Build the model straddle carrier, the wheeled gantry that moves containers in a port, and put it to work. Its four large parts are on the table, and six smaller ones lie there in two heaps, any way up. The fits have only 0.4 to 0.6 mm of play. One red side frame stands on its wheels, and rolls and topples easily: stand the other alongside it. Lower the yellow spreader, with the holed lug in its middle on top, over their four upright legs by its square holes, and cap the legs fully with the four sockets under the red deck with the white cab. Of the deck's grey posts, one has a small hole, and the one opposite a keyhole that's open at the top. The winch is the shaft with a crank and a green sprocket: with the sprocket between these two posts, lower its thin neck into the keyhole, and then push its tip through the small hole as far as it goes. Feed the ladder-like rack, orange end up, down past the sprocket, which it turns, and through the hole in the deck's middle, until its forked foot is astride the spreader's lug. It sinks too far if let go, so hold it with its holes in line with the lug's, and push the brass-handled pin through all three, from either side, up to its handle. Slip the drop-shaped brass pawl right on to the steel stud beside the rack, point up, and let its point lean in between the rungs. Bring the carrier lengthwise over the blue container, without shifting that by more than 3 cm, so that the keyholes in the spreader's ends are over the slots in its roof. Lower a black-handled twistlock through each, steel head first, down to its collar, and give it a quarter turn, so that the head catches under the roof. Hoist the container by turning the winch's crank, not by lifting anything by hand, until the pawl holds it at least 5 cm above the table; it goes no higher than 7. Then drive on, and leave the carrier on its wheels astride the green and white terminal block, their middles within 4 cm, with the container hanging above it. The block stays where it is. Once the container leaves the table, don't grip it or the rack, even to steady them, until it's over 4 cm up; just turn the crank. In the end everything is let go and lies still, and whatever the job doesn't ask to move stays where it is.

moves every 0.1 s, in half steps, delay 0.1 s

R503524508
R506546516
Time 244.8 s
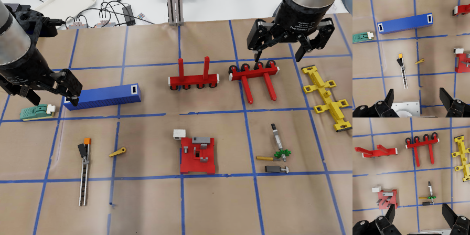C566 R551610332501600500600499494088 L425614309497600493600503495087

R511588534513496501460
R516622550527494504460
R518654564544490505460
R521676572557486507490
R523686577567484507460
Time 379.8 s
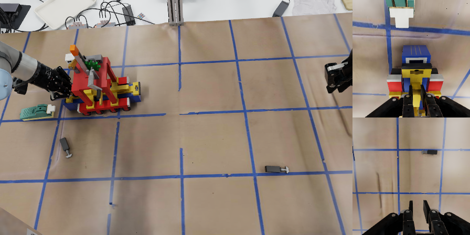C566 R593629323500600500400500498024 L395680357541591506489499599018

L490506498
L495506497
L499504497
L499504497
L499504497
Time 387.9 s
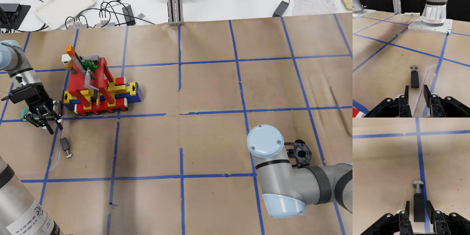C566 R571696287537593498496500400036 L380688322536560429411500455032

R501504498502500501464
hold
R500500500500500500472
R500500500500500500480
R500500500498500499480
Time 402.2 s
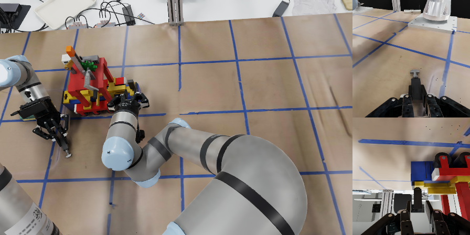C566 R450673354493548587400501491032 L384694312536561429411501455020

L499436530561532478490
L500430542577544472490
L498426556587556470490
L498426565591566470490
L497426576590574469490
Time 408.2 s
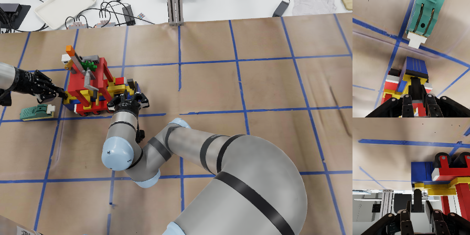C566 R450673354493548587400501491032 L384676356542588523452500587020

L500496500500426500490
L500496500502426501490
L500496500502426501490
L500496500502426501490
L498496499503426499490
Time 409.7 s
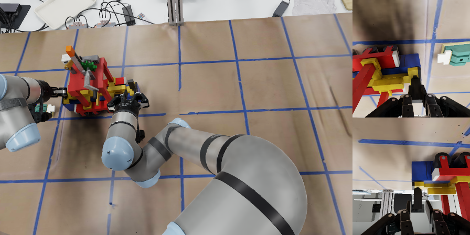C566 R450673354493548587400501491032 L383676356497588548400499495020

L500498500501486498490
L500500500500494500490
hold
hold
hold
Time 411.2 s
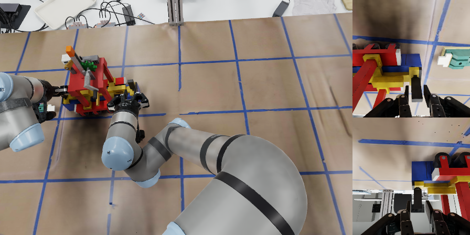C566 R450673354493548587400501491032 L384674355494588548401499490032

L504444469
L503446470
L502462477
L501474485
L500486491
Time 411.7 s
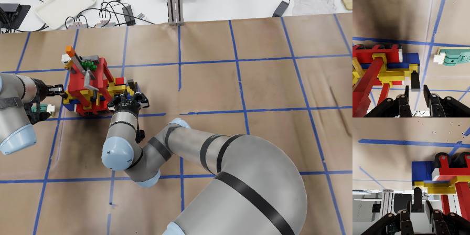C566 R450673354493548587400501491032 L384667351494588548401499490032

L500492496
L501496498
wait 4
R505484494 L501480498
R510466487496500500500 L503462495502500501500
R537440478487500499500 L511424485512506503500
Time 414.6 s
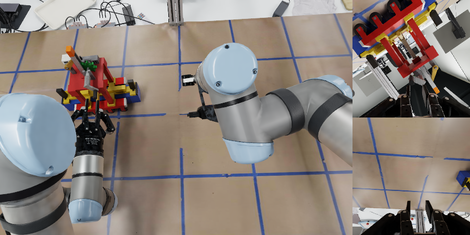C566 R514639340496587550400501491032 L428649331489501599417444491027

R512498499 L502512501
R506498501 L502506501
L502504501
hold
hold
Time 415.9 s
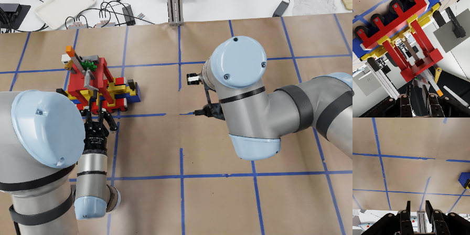C566 R515638340496587549400501491032 L428651334489500599418444491027

L494496546
L495496533
L496496522
L499496513
L499498506
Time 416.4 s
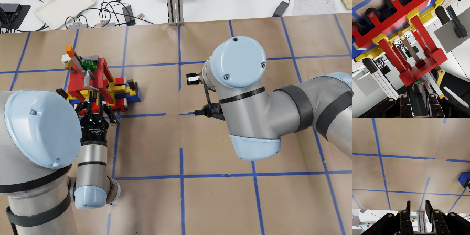C566 R515638340496587549400501491032 L427651339489500599417444491027

L498498504501500498473
L498498504501500498473
L499498502501500498473
hold
L500498500500500500480
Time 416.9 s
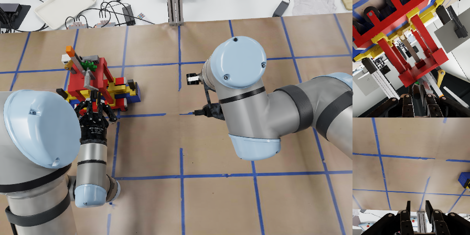C566 R515638340496587549400501491032 L427650340489500599417445491013

L500498500500500500487
L500498500500500500487
L500498500500500500487
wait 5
L496504498499500513490
L495504497498500523490
L490506498497500545490
L486508498493500561490
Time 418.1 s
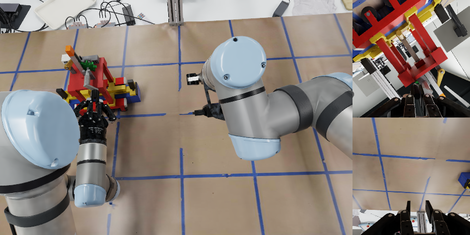C566 R515638340496587549400501491032 L427650340489500599420440491013

L481510498492500574490
L479510497490500582490
L478508496490500586490
L478506496490500588490
L477504498490500591490
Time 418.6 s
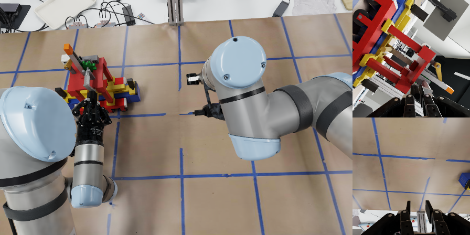C566 R515638340496587549400501491032 L424651339489500599450414494013

L477502498490500591490
L477498498490500592490
L477496498490500592490
L478494496490500592490
L479492497490500592490
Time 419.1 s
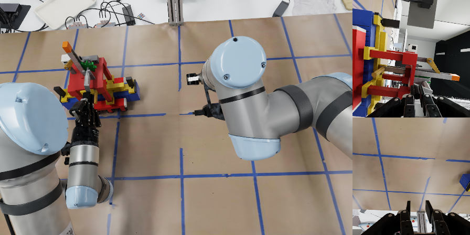C566 R515638340496587549400501491032 L420651339489500599496400499013

L481488498490500591490
L481486498490500591490
L483484499490500591490
L485482499490500591490
L486482498490500591490
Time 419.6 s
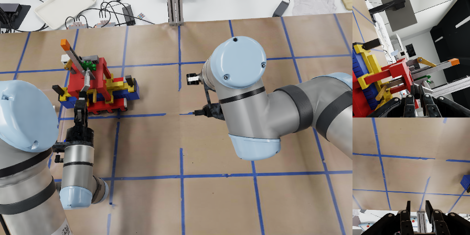C566 R515638340496587549400501491032 L418649339489500599542409504013

L487480499490500591490
L489480499490500592490
L492478498490500592490
L494478499490500592490
L496476500490500591490
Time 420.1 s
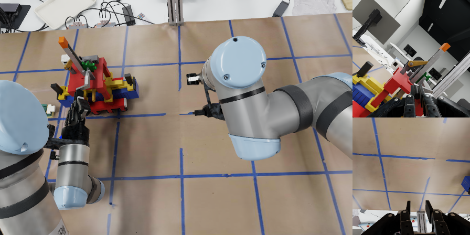C566 R515638340496587549400501491032 L416646338490500599579439508013

L500476500490498591490
L502476501490498591490
L504478502490498591490
L506478501490500591490
L508478502490500592490
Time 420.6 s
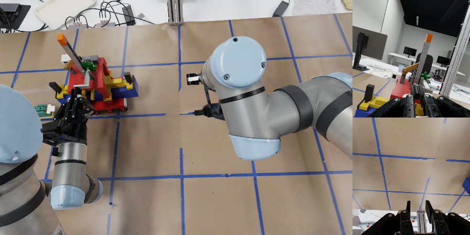C566 R515638340496587549400501491032 L416642338489499599598482511013

L509480500488500592490
L511480501488500592490
L513482501489500590490
L514484502490500588490
L516486503490500586490
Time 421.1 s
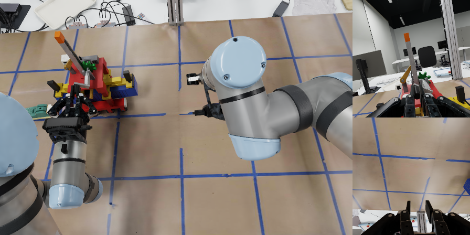C566 R515638340496587549400501491032 L417639339489500599595530510013

L514488502493500572490
L513492501494500559490
L508494502496500540490
L506496501497500525490
L502500501499500502490
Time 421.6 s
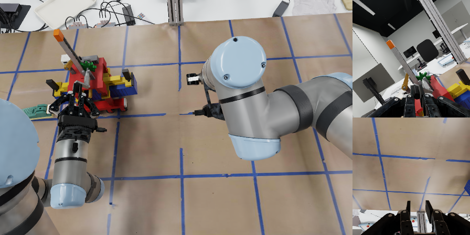C566 R515638340496587549400501491032 L419637339489500599581558509013

L497502501501500483490
L493506501504500469490
L491508500504500460490
L491508500505500456490
L491510500505500456490
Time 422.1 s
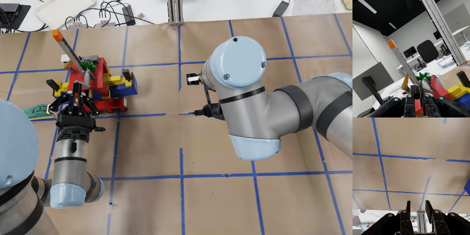C566 R515638340496587549400501491032 L419638339489500599587548509013

L494508499503500466490
L496506500502500477490
L498506499501500487490
L498504499501500494490
hold
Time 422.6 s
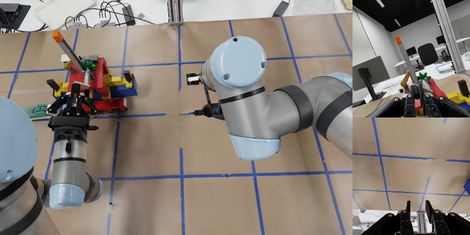C566 R515638340496587549400501491032 L418638339489500599593536510013

hold
hold
hold
L500502500498500499517
L500502500498500499517
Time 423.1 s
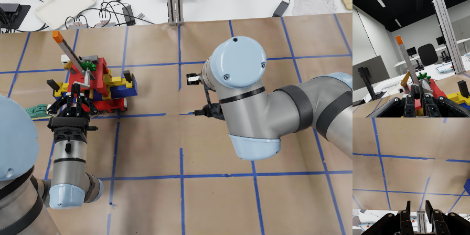C566 R515638340496587549400501491032 L418638339489500599593535510013

L500502500500500500517
L500500500500500500517
L503498488500500500515
L504498478
L505498461
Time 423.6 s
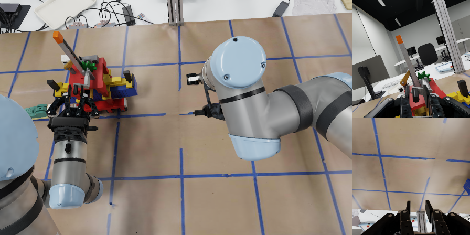C566 R515638340496587549400501491032 L418639338489500599593535510029

L507498448
L507498448
L506498450
L504500464
L502500477
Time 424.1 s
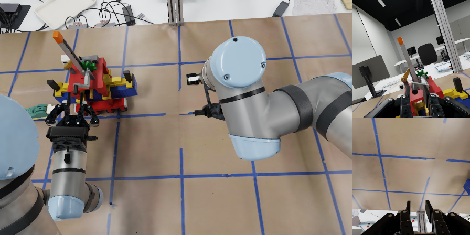C566 R515638340496587549400501491032 L419639331489500599593535510029

L502500486
L501500494
hold
hold
hold
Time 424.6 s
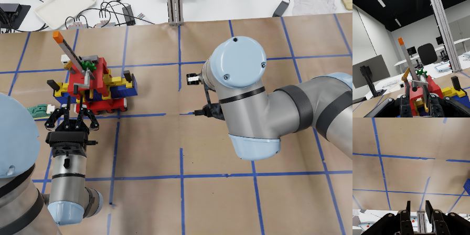C566 R515638340496587549400501491032 L419639329489500599593535510029

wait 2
L497484496497500492500
L496470494492500485500
L487454494478500463500
L479446497466498444500
L468448507454494425500
L458454513446490413500
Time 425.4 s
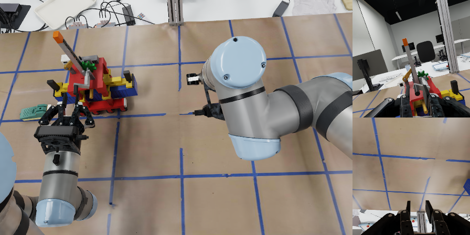C566 R515638340496587549400501491032 L417633329490512599598520507029

L450464521441482406500
L445472527437476399500
L437480535431468397500
L435484540429462393500
L430492545424452394500
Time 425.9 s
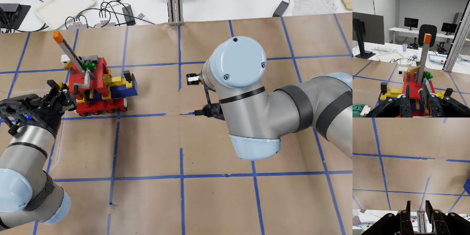C566 R515638340496587549400501491032 L410630334494542590597480516029

L429496548421446394500
L428504550418438397500
L430510551417432404500
L431518552417428412500
L436526552418426421500
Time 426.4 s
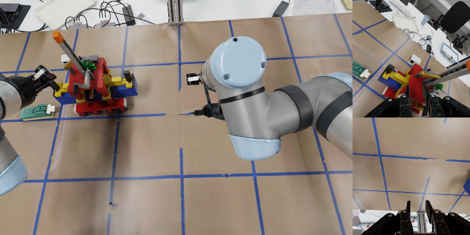C566 R515638340496587549400501491032 L400631342502575566568451554029

L442536552420424431500
L447544552418424439500
L454556551418422448500
L458566551416420454500
L472578546420422462500
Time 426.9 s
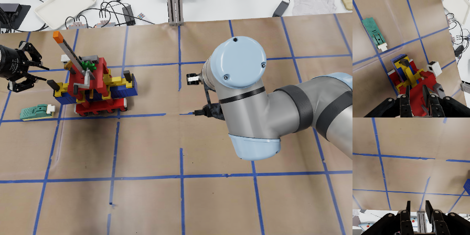C566 R515638340496587549400501491032 L391638350512594532523466591029

L485590542423426470500
L497586530441444479500
L508582521459462488500
L509558513475478493500
L507538508486488498500
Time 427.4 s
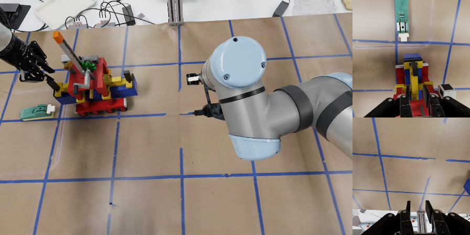C566 R515638340496587549400501491032 L390651355519598505491497600029

L505520504494494499500
L502510501
hold
hold
hold
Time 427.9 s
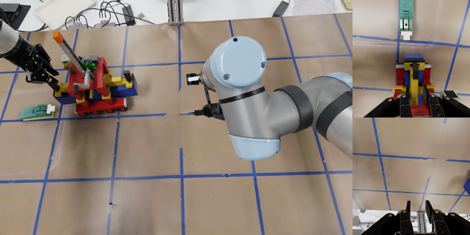C566 R515638340496587549400501491032 L390653356519598503488499599029

L504516500
L506530501
L511548501
L513560501
L513560501
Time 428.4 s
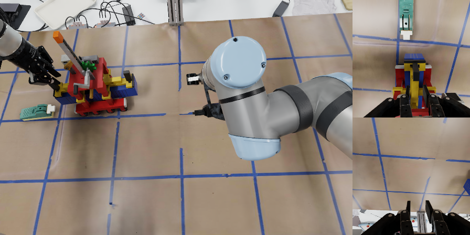C566 R515638340496587549400501491032 L391657356519598503488499599029

L511556501
L511550501
L508546502
L506534501
L504522500
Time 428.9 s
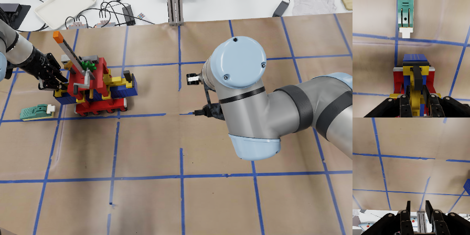C566 R515638340496587549400501491032 L393665356519598503488499599029

L502512501
L502506501
L502502501500502500471
L500502500500502500471
L500500500500502500471
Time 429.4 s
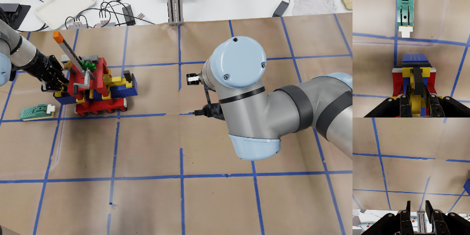C566 R515638340496587549400501491032 L393667356519598503488499599029

hold
L500500500500500500478
L500500500500500500481
L500500500500500500481
L500500500500500500481
L490500493500492500490
L483498485498484499490
L477498478498478499490
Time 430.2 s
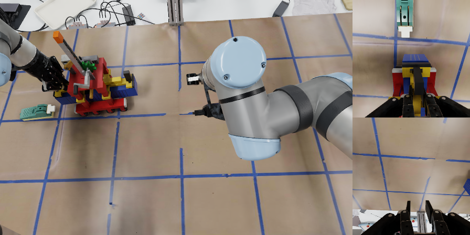C566 R515638340496587549400501491032 L393667356519598503488499599018

L473498472500472500490
L474496470500470500490
L476496471502470501490
L475496468500468500490
L475496468500468500490
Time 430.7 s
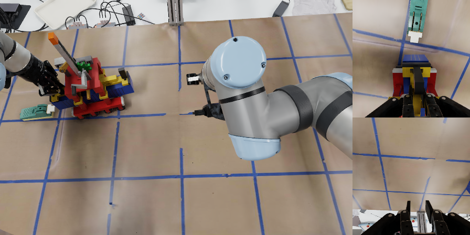C566 R515638340496587549400501491032 L389667352519598505474500597018

L467496467500474500490
L458496467502480501490
L451496477502494501490
L447496486502506501490
L448496498502518501490
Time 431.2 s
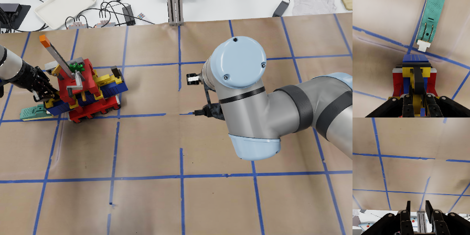C566 R515638340496587549400501491032 L384667347518598507464500593019

L450496503500524500490
L451498510500528500490
L450498512500530500490
L442500510500526500490
L431498505500522500490
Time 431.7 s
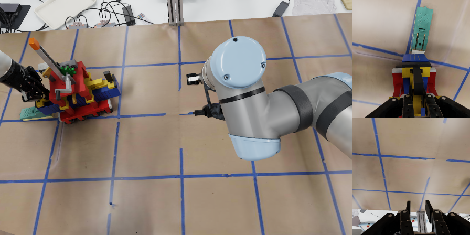C566 R515638340496587549400501491032 L376667348519598504477500597019

L414498499500516500490
L400498492500510500490
L389498487
L382498482
L381498481
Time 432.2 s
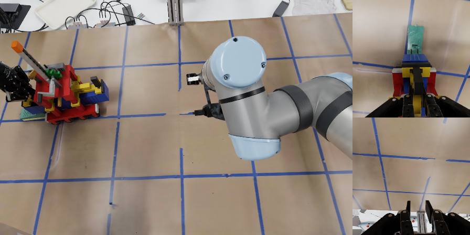C566 R515638340496587549400501491032 L363667347519598503484500599019

L379498480
L379498480
L377498480
L376498481
L376498481
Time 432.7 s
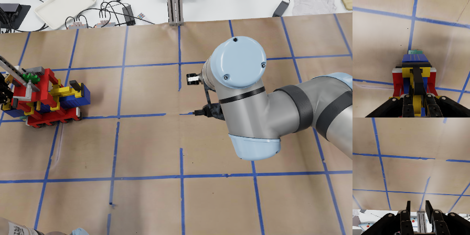C566 R515638340496587549400501491032 L345667344519598503484500599019

L390498484
L406498484
L434498489
L457500493
L475500497
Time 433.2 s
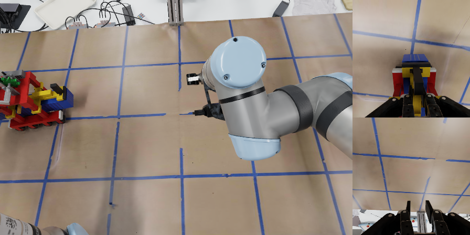C566 R515638340496587549400501491032 L331667342519598503484500599019

L487500499
L494500499
L496500500
hold
hold
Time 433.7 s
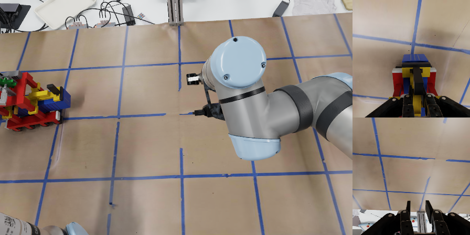C566 R515638340496587549400501491032 L329667342519598503484500599019

hold
hold
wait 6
L500500500501500498514
L500500500501500498514
L500500500501500498514
